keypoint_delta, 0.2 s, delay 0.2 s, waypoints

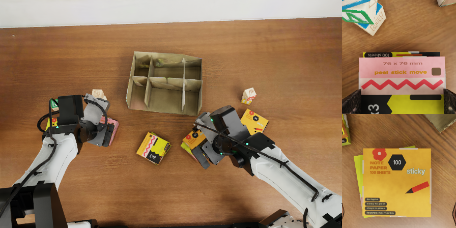R 115 820 233, -30 90 32, 74 0 67, 100. L -219 851 287, 14 90 41, 95 0 -32, 78. Camera 899, 1 93 37, 100 -1 0

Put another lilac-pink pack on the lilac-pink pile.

R500500500503499504496500498 L500497503490500503511500498
